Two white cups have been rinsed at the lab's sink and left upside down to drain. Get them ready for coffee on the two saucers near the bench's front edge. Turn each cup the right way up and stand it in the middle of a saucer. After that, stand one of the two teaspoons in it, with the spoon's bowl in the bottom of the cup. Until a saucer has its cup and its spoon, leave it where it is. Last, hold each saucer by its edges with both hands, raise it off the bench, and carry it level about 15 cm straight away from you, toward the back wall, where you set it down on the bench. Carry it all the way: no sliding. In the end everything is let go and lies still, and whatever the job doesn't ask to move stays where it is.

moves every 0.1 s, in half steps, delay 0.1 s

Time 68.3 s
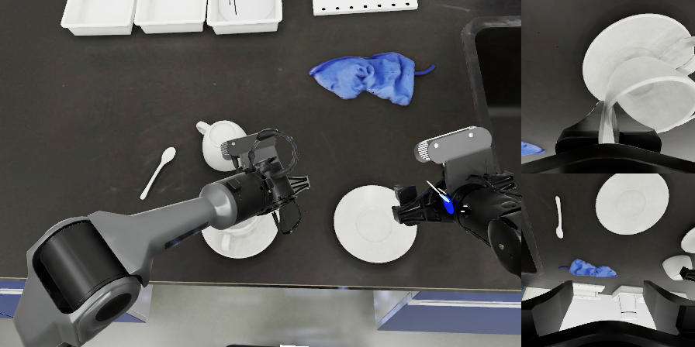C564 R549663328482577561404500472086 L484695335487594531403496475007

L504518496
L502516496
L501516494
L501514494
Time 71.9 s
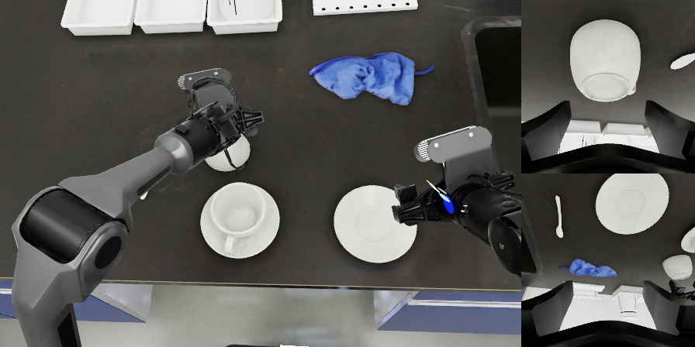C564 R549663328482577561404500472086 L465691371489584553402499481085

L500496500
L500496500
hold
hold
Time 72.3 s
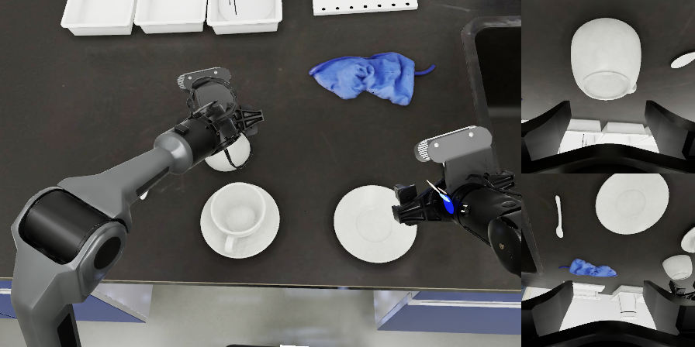C564 R549663328482577561404500472086 L465690371489584554402500481085

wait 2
L500506500
L500512500
L500526500
L500540500
L498556496
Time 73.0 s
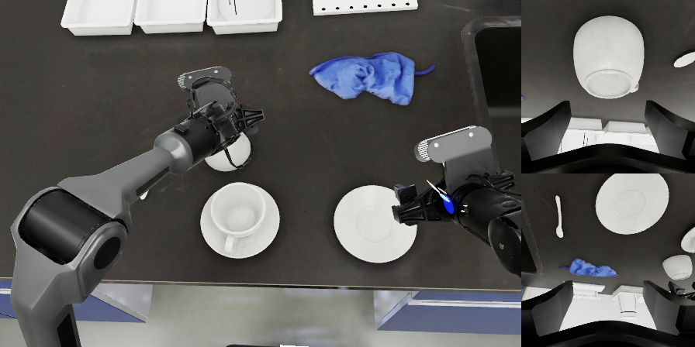C564 R549663328482577561404500472086 L466690372490583555402501481085

L496568494
L493562493
L493554493
L491538493
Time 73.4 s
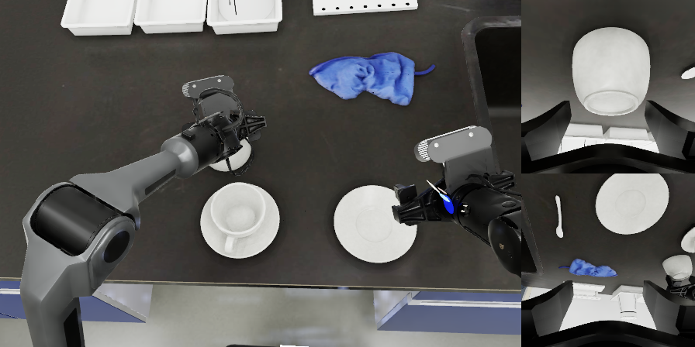C564 R549663328482577561404500472086 L466697372491583555402502481085

L491528493
L491524493
L491524491
L491524491
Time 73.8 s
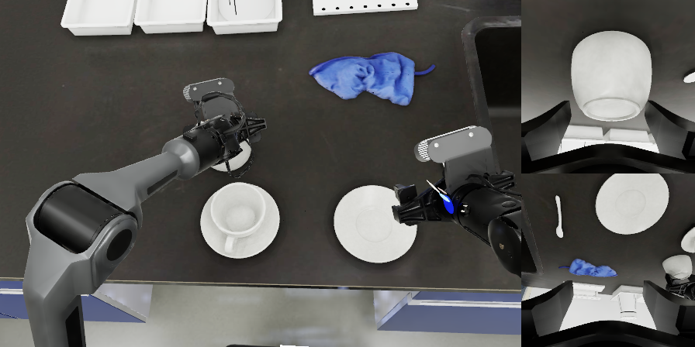C564 R549663328482577561404500472086 L466698373491583556402502481085

L493520493
L496512494
L498504498
L498502498500500500460
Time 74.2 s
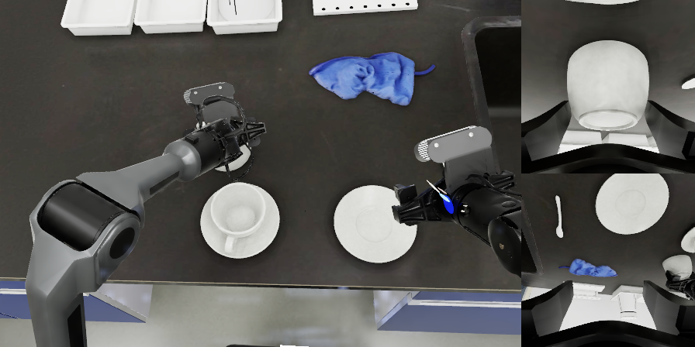C564 R549663328482577561404500471086 L466700372490583554402500481085

L498502498500500500460
L498502498500500500460
L498502498498500500460
L498502498498500500460
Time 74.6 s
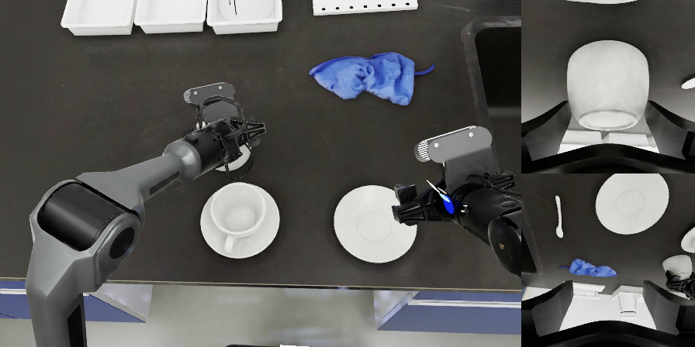C564 R549663328482577561404500472086 L466700372490583555402500481085

R498490500500500502500 L498492498
R496480498498502504500 L498482500500500500490
R481466494491502513500 L500460498502500498490
R467456489486504521500 L500436498
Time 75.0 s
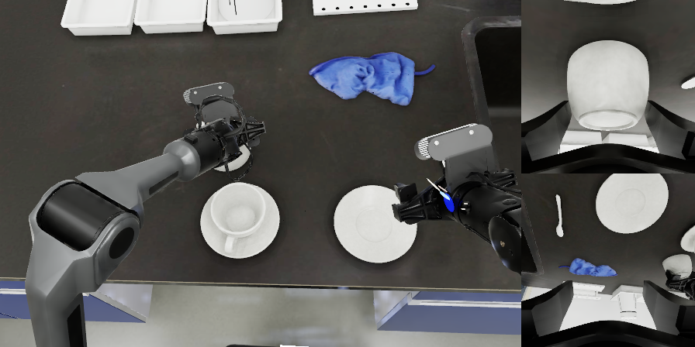C564 R549662328482577561404500472086 L466700372490584554402500482085

R442458483477502536460 L505410492508498481490
R426466476472500543460 L509386489515498467490
R411476473466496549468 L518380476523496446490
R405480474464494551487 L529384467530496429490
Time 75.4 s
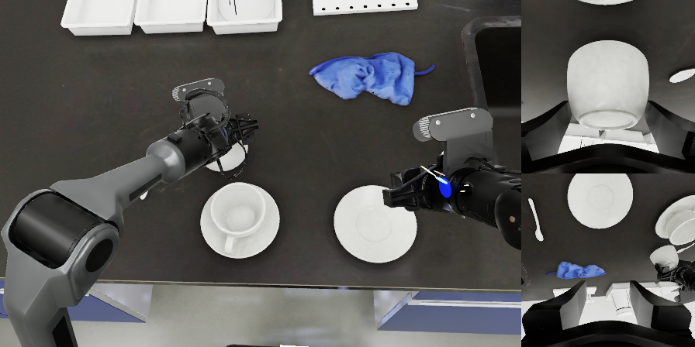C564 R540655327469579553405480475048 L464692368496584554402508480085

R402476476466492553500 L538390455531496419490
R402468476469492555500 L544394448531496413490
R402458478471490557500 L547392442529498411490
R402452478471490557500 L549388436528500409490
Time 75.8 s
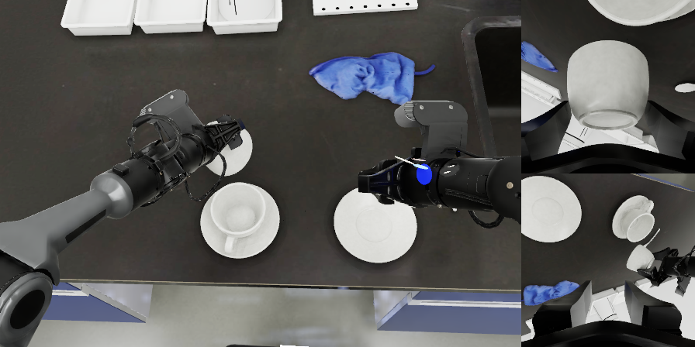C564 R524650324445575537417449479040 L466679356526572565416550478085

R404442480471488559500 L548384428528502407490
R406432480473488561500 L546380424526500405490
R408422482475486564500 L539374420526500403490
R412412483476486566500 L535370419526502403490
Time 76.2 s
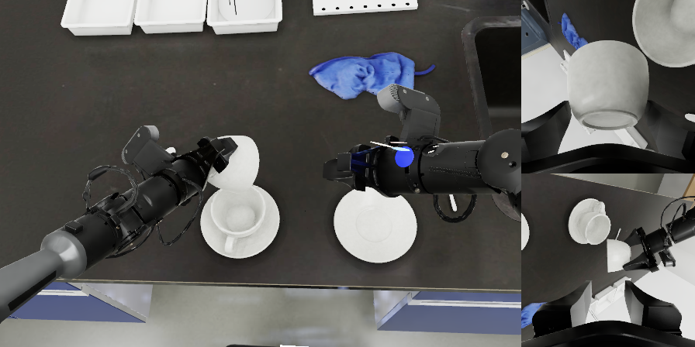C564 R513644324428563528432429484040 L469670342548554570439577482084

R420404485478486566500 L529366417528504401490
R427396488480486568500 L523362418528504401490
R441400487483486562500 L526356430530504403490
R451406486487486555500 L531350441530504405490
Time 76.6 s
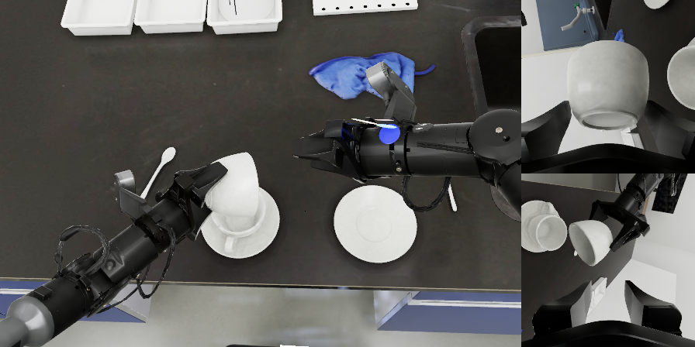C564 R501633327411540522458410493040 L473656323567521572482598488084

R466426479492488543500 L542360470529500421490
R476440474497488532500 L545374492527494438490
R483450469498488524500 L529402510523492458490
R485458469498486520500 L512428519518490470490
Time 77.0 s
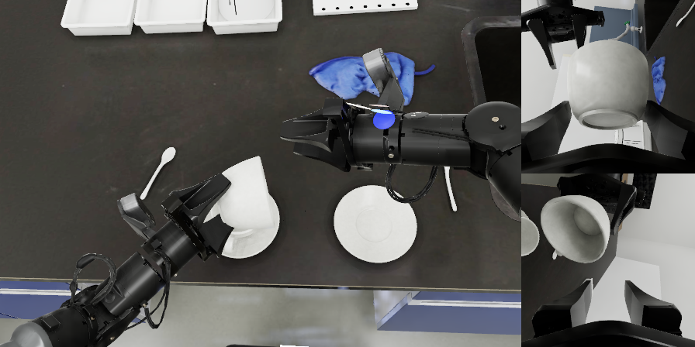C564 R499628329408531522467406495040 L480646317571499570508600494084

R487460469498486518500 L504438522516492477490
R487460469498486518500 L506440518518494480490
R487458467498488518500 L506438518518494480490
R489462471499490516500 L506438518518496480490
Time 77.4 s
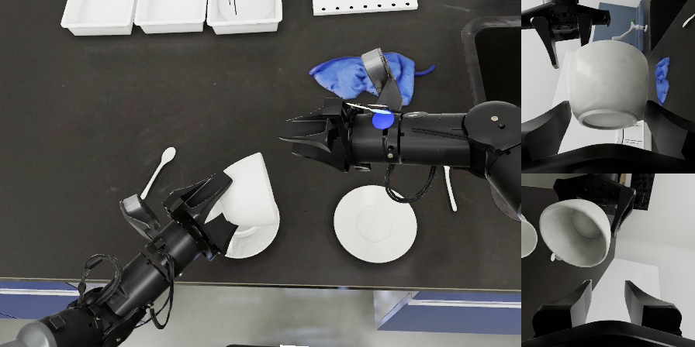C564 R498628328407530520469405496040 L480645317569497572511599494084

R492470479501492514500 L501442514519496482490
R494478482501494510500 L499454506515498485490
R499486488500496504500 L496466502511498489490
R499494494 L496478500507498491490
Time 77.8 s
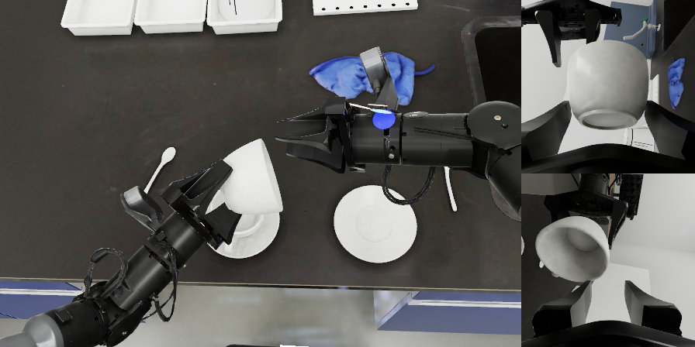C564 R497624326404524517475403494040 L481640319568490572516599499084

L498488500506500496490
L500494500
hold
hold
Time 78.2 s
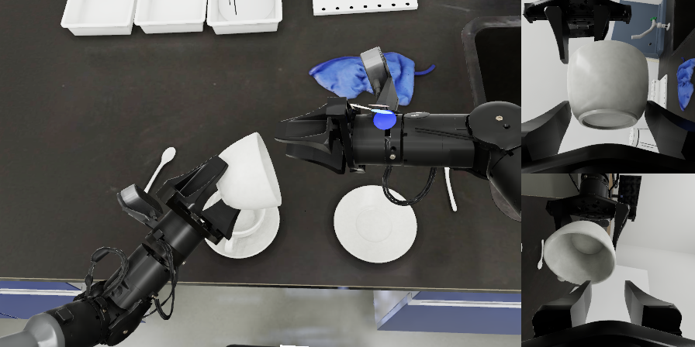C564 R497623325404523516476403495040 L481637320567485573519598502084

hold
R496502498
R490504499
R478506496
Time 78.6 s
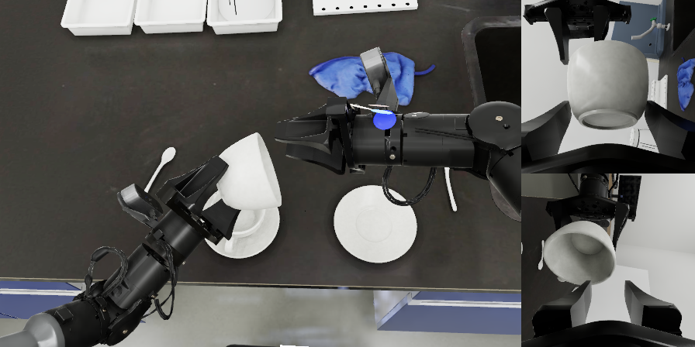C564 R496623325404523516476403495040 L481637319567485572519598502084

R470508497
R462510499
R456510500
R458512504
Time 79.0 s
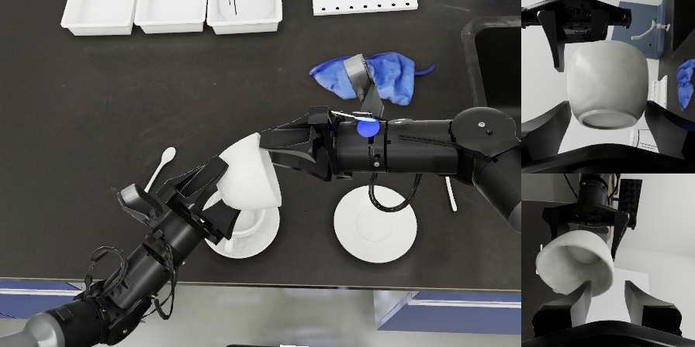C564 R491624323404524515475403494040 L481637319567485572519598502084

R462514507
R477512512
R489510515
R497506514
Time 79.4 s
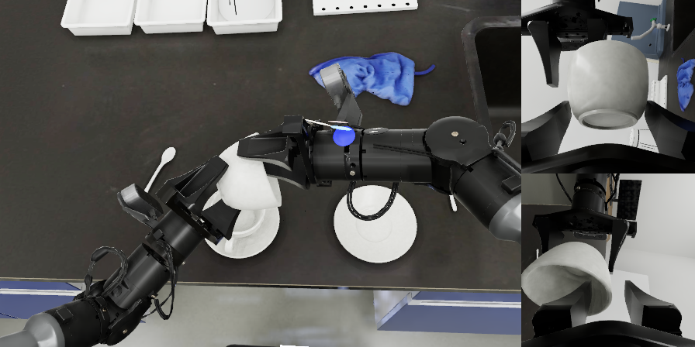C564 R485625321404524515475403495040 L481637319567485572519598502084

R499506514
R499506512
R499506512
R499506510502502500460
R499504506502502500460
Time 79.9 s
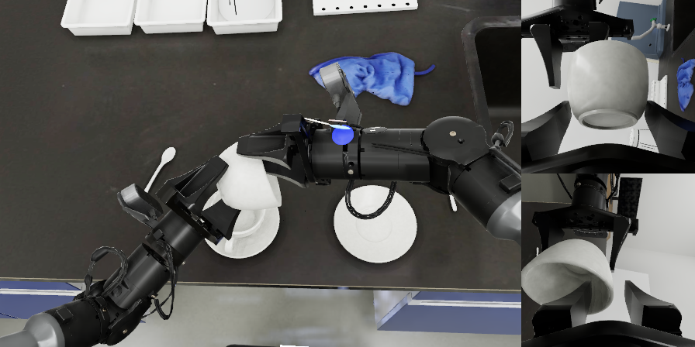C564 R485625322404524516475403495033 L481637319567485572519598502084

R498502504500500500475
R500502502500500500491
R500502500502500500492
R500502500502500500492
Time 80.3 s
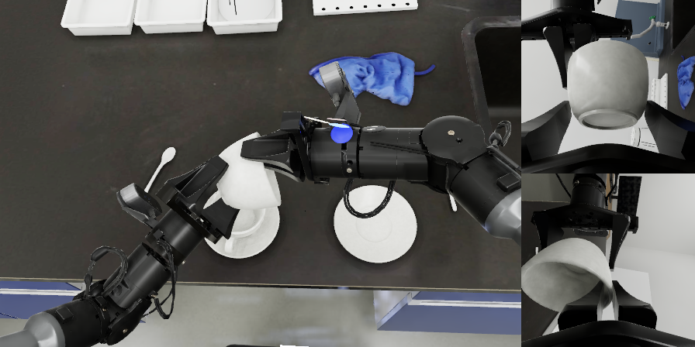C564 R485625323404523516476403495009 L481637320567486573517598503084

L502498498498500498514
hold
R506498501 L494504495
R514492503 L487508493498502502500
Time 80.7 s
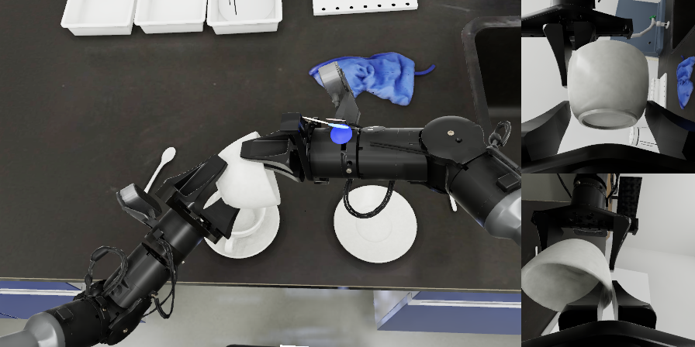C564 R485625322404523516475403493008 L480638320566486574519598501085

R529498508498500498492 L471514492501500508500
R543504508498502496492 L453520496503496512500
R546542502500500478492 L450542526503486534460
R541576490501496464492 L452566554503478554460
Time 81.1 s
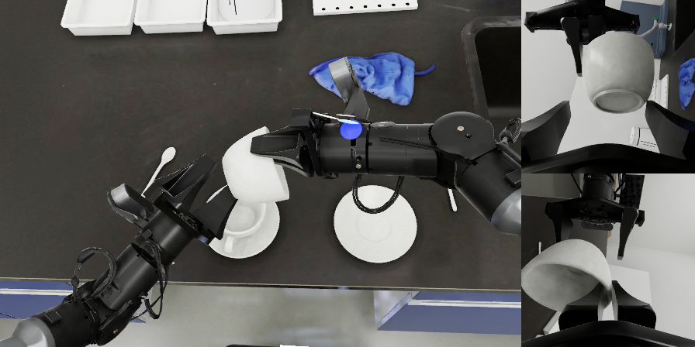C564 R489627325405526518473404493008 L476636320567484573520598503079

R542612476504492448492 L457596586499472580460
R546636472505492435492 L457612610496468599476
R558644479510494429492 L448630619489472611488
R567642486514494427492 L439638614486476614500
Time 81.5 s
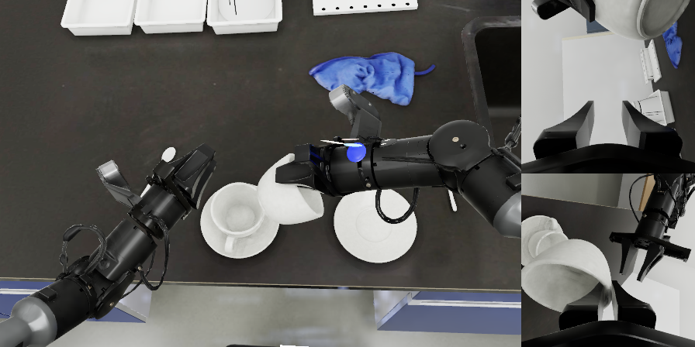C564 R496646322416552514446417487008 L471645333559504581483598507030

R576630494520492426492 L424642601478484614500
R582622501526490428492 L419642587474492615500
R589610512532488429492 L409640568465504611500
R592600522536486431492 L406640552459512608500
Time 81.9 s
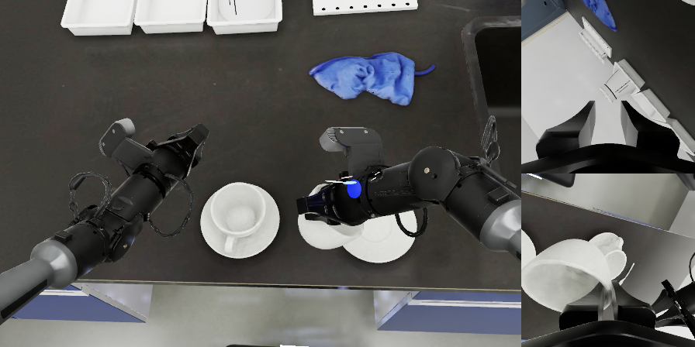C564 R507668317441580512421446472008 L461663352539539583431573498028

R589586533543480434492 L400638533450524601500
R584574541547476438492 L401636516446534599500
R570564542548472446492 L401630494437546586500
R556558545546470454493 L402626478433556580500
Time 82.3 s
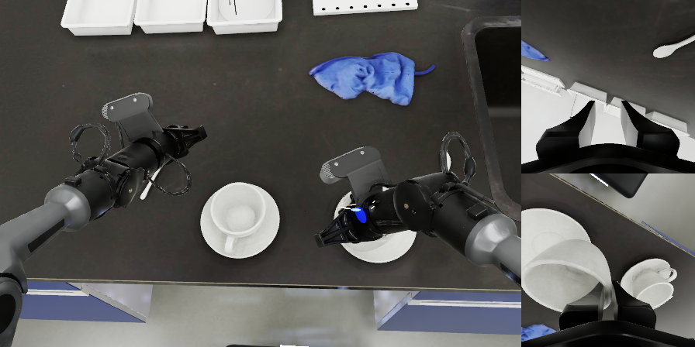C564 R520683318469593520414482452008 L447681362518570569404528497028

R536540541538478471493 L412614455425564563500
R519526537529484484492 L419606441422568551500
R507506532521492492493 L434584429427566534500
R500496528518494496493 L447566422432562522500
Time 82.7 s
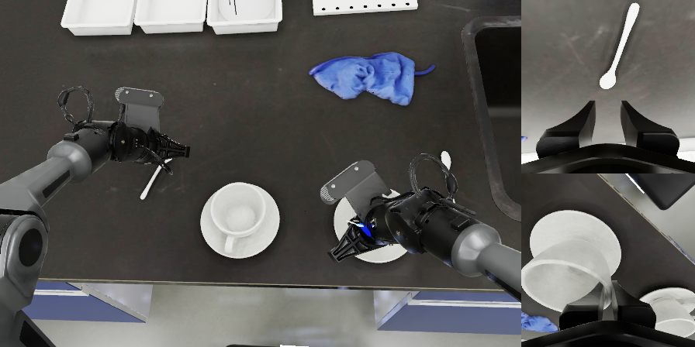C564 R526692320482594528419502441008 L432699362506593535405495530028

R500492526518496498492 L470538428449540510500
R498490526516498501492 L484518435462522503500
R500490526516498501493 L495508440472510498500
R500490524516498501493 L497504442476504498500
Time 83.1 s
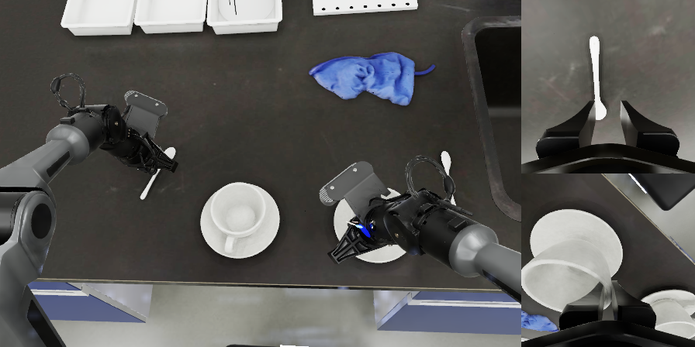C564 R526692320482594529420503440008 L429703361505597523411495545028

R500492520514496499492 L497504442476504498500
R501494514510496499493 L497504442476504498500
R501494508506498499493 L497504446478502498500
R500496504 L500502454482502498500
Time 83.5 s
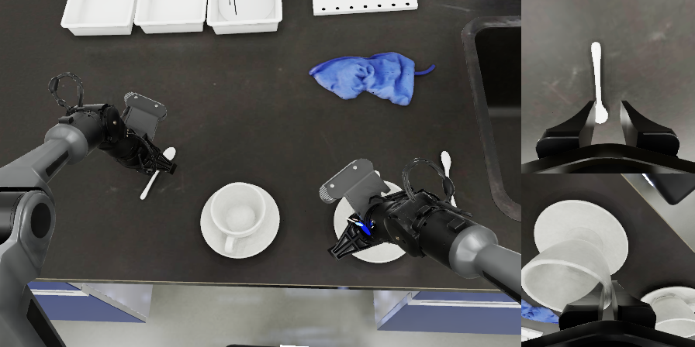C564 R526691322482593533420506440008 L428704359506598519411497545028

R500496502 L501502464486502499500
L500500476490500499500
L501500486
L499502492
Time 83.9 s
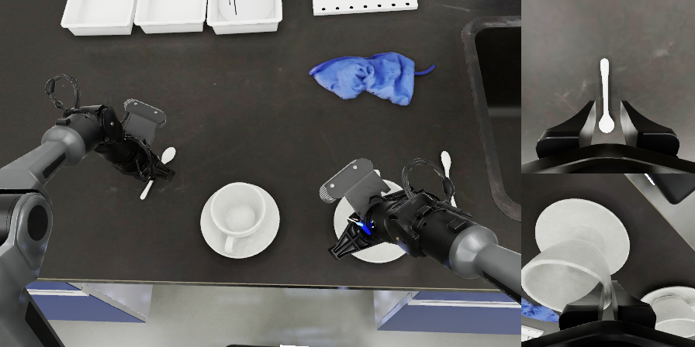C564 R526691323482592534420506440008 L428704354507599513411500546028

L500502496
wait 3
R500504502
R500512500
R502526500
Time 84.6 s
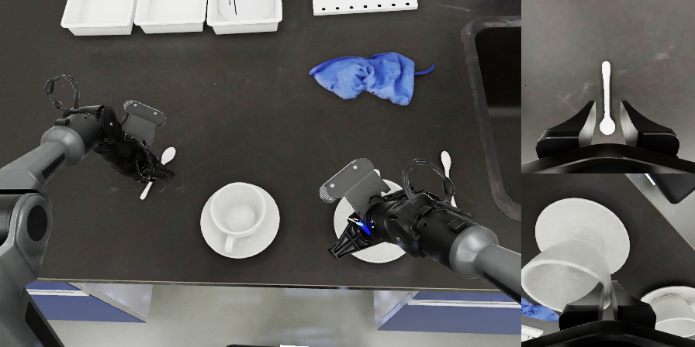C564 R526691323482592534420506440008 L428704354507599512411501546028

R502538500
R504544500
R504544498
R504532500
